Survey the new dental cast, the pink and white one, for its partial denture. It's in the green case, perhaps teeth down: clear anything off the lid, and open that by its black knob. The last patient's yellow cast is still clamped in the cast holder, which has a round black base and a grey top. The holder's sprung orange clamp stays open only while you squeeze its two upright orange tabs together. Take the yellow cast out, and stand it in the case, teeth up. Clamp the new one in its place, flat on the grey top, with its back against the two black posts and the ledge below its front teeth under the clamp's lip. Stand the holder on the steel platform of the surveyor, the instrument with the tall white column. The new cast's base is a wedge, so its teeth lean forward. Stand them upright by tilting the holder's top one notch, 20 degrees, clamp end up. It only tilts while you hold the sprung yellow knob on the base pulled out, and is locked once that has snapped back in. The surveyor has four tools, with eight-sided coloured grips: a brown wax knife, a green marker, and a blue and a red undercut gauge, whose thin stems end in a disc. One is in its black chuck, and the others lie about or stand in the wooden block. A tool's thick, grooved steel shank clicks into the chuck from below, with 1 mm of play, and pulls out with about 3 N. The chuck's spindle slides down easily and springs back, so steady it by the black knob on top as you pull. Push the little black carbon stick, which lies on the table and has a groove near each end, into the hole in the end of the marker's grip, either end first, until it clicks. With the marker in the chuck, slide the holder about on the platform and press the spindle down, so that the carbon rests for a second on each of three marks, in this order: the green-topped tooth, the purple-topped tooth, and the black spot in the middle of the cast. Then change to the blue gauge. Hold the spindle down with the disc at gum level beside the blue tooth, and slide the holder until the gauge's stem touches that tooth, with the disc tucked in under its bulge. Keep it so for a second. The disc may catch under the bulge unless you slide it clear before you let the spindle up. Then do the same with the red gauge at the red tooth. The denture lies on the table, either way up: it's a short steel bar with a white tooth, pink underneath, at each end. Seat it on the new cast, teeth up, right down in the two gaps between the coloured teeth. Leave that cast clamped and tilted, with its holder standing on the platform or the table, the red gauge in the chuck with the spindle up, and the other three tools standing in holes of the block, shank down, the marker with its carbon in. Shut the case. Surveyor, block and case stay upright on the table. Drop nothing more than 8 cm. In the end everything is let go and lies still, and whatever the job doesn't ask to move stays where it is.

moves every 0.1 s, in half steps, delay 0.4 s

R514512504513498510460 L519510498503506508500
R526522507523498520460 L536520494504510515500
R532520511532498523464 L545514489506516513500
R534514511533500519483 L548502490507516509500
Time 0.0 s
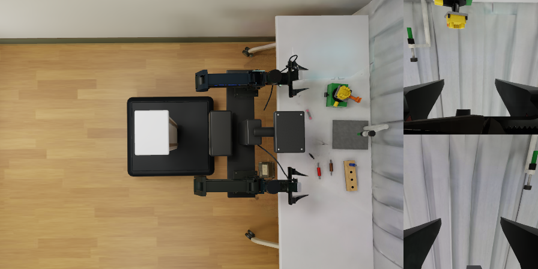C588 R632928200600506499500504600085 L634931324600509502498501600085

R534516511535502521493 L550504489507516509500
R536516510533504522500 L551506490509516511500
R537516511533506522500 L551510490509516511500
R537520511532508523500 L551512490507516512500
R536520510532508523500 L551516490506518513500
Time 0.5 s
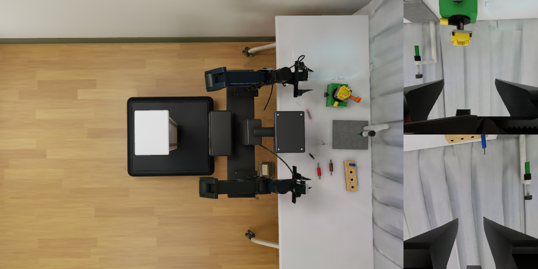C588 R638935202597525503501485599035 L642938323597525494506499600085

R536520510530510525500 L551516490506518513500
R534524511530512528500 L551520490505518516500
R533528509528514529500 L551522490505516516500
R533530509528516529500 L548528490505516519500
R533530509528516529500 L547530488505518519500
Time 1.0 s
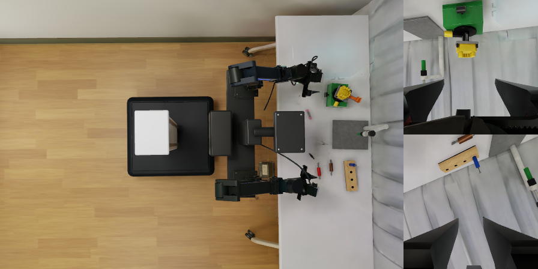C588 R646941205589544507511462592035 L654944322591539484519496598085

R533530509525518528500 L550532486502518519500
R530530509524518530500 L550534486501518520500
R532530508524520530500 L550536483501516517500
R532532508522522531500 L552540479500516516500
R530532509521522532500 L551544474500510510500
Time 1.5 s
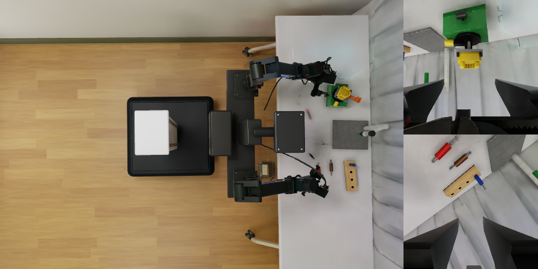C588 R654948208577563510531449580035 L667949320581552475532496595085

R527532509521524532500 L549544471501506504500
R526534507518526532500 L531528481
R526536507516526533500 L515508493
R526536507516526533500 L507498499
R526536507515528534500 L504500499
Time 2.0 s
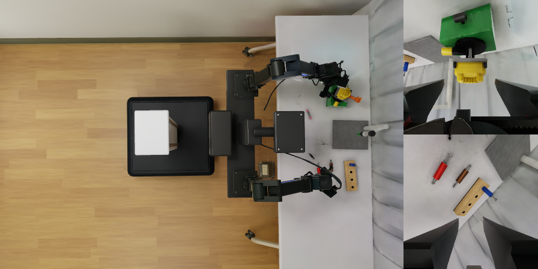C588 R662955210562578511555446564035 L679959316572562467542500591085

R523536507512528534500
R523536507512530534500
R522538505509530534500
R521538507507530535500
R518540506506530536500
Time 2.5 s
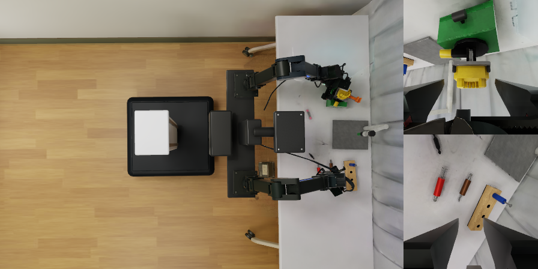C588 R670961213544589512578456544035 L682961315572562467542499591085

R517540505506532536500
R517554505503532536500
R514562504502530534500
R501548502500520526500
R493542498498512517500
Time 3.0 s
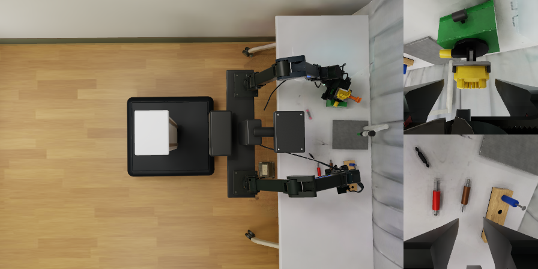C588 R679968216524596512594474522035 L682961315572562467542499591085

R492542496497506510500
R492548496498504507500
R493542495498502507500
R493538495498502507500
R493532495498502507500
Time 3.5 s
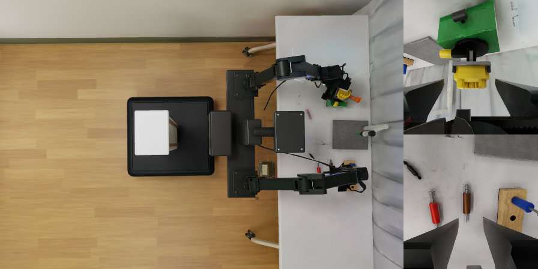C588 R683977217510599511599489506035 L682961315572562467542499591085

R495528497497502505500
R495526497497502505500
R493526495
R492528493497502505500
R492522493497502505500
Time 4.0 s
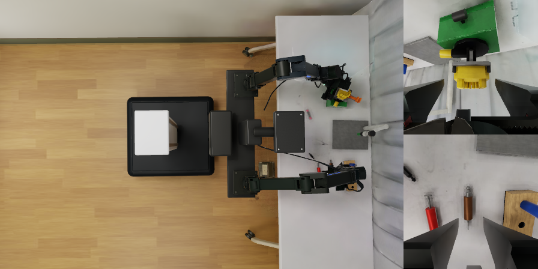C588 R683984217509599511599491505035 L682961315572562467542499591085

R489518493498502507500
R489514493498502507500
R489514493497502505500
R491512495
R489512493497502505500
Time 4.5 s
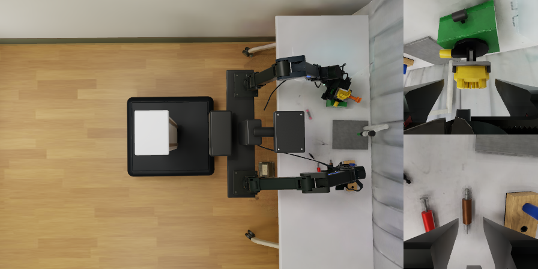C588 R684986218509599511599490504035 L682961315572562467542499591085

R491512495
R493508495
R495504497
hold
hold
hold
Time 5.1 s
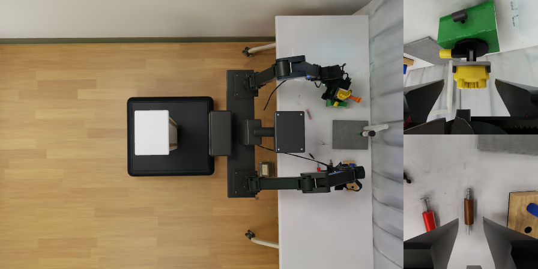C588 R683988217508599510600492504035 L682961315572562467542499591085

hold
R500508500 L511510494
R500518500 L523520490
R502516499 L517516492
R502516499 L517514492
R503516500 L519514492
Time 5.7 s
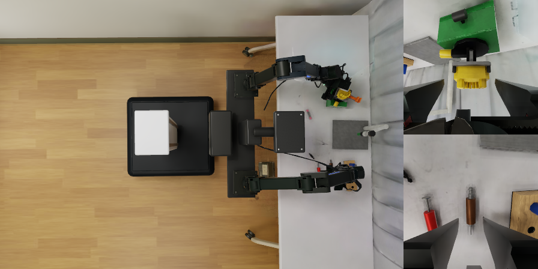C588 R682988217507599509600493503035 L683961315572562467542499591085

R502518499 L518516491
R502510499 L512508496
R503508500 L510506497
R502508499 L510508497
R502512499 L509510495
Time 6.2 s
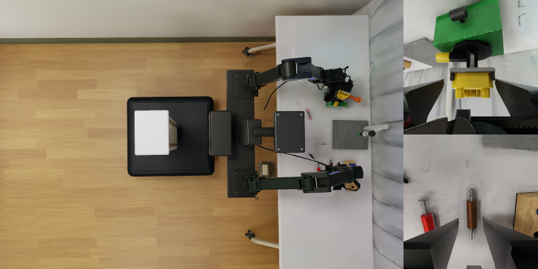C588 R682992217507599509600493503035 L687966312571562467542499591085

R502512499 L509510495
R502512499 L512510496
R502508499 L509508495
R502504499500500500473 L504504499498498501466
R502502499500500500473 L500500500498498501466
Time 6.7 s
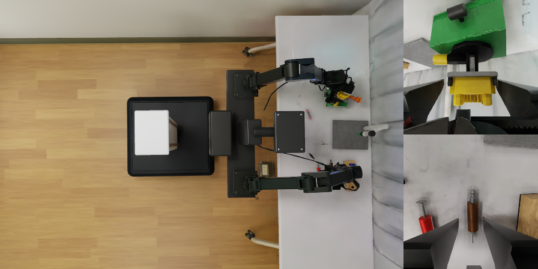C588 R682994217507599509600493503035 L690968311571562467542499591085

R502502499502500499485 L500500500500500500478
R502502499502500499491 L498502497500502500483
R502502499500500500492 L498502497500502500483
R500500500500500500492 L499500498500502500483
R500500500
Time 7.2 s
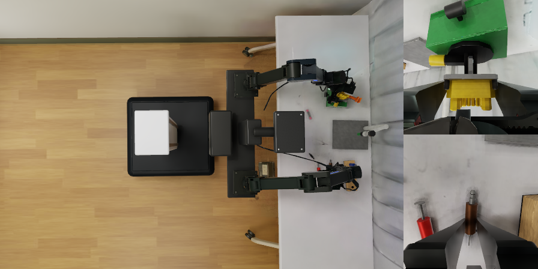C588 R682995216507599509600493503016 L691969311572562468541500591068

hold
hold
hold
hold
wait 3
R502474499499498498490 L499480493
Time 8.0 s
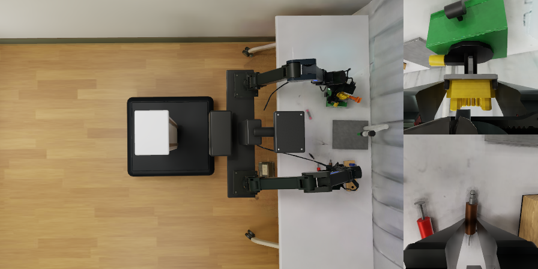C588 R682995216507599510600493503016 L691969311572562468541499591068

R502450496498496497490 L500458484
R507438489489488493490 L506460457
R513440482483480488490 L522462434498500494490
R510458484485482491490 L529462444498498488490
R510464487483480491490 L533464445497496487490
R509466483478476492490 L538466444499494486490
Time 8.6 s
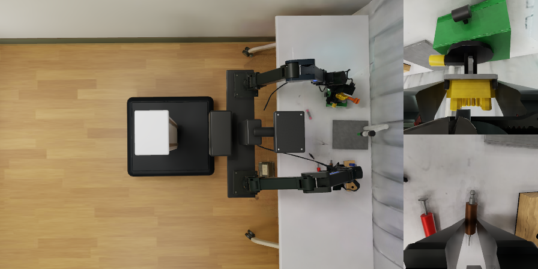C588 R682991216507599508600492505016 L689968309568565467543501590068

R510468487481480492490 L537464453498494484490
R510468484481480492490 L535464441496496485490
R512464480478478492490 L540464438498494484490
R513468484482480494490 L536464449498494484490
R513466484479480493490 L539476449496500485490
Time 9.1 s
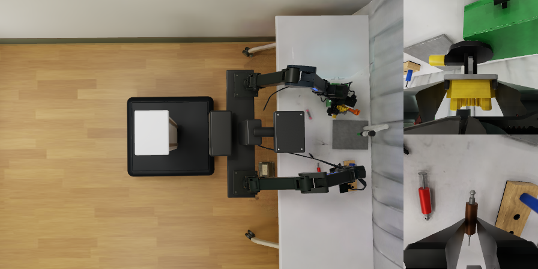C588 R685983211514599496597487521016 L689968294566567466544502590068

R515462483475478494490 L549490449498502484490
R514464486478482495490 L546486461496500483490
R515462483478482495490 L545492457496504483490
R515460480476480496490 L552496459495508481490
R515462483479482496490 L550492463497508480490
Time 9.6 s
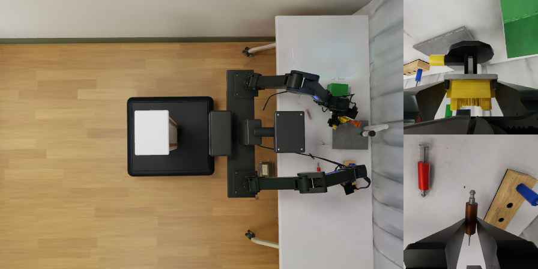C588 R687978207519597484592488537016 L692971281565568465546502589068

R516462485478482497490 L539482459495504481490
R515462483476482499490 L536472456495502481490
R516462485476484499490 L536466456494500479490
R511472491486490498490 L536460474493498482490
R506480498493494498490 L536460481493494482490
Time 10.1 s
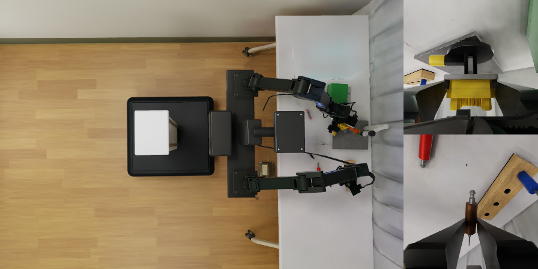C588 R689972203524593471586494551016 L695980272562569462552502586068

R504486502 L535464483495494484490
R504486502 L531464478495494484490
R504488502 L528466478495496484490
R504488502 L529466479495496484490
R504490502 L529468479496494485490
